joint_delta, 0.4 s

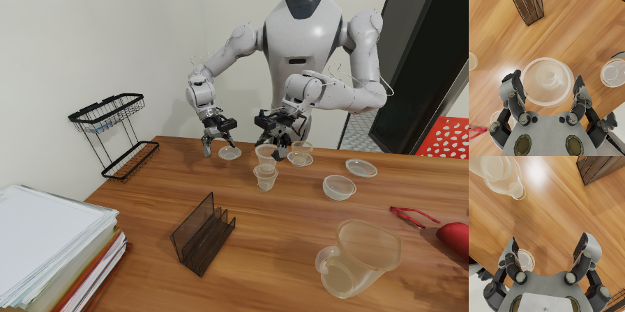R joints -65 -34 66 -104 -32 -22 60, 444 -250 139, 39 42 -82, 74 -67 1, 114. L joints 41 -82 -36 -93 56 14 -73, 464 -73 179, 43 -38 -82, -67 -74 -1, 96. Camera 1023 -32 565, -78 -22 -58, -25 97 -4

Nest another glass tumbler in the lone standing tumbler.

R500500500500500500500499 L494510522513482507527460
